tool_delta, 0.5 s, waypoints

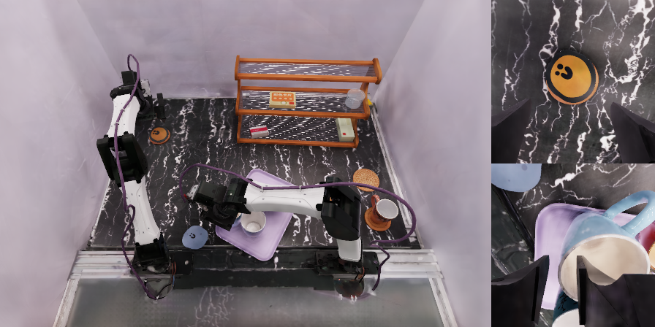R -93 849 303, -34 93 16, 38 -2 93, 26. L -407 834 724, -9 86 51, 98 0 18, 90. Camera 942, -2 85 52, 100 3 0

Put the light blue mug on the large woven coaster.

R512496483501502499474 L499500503499499501501
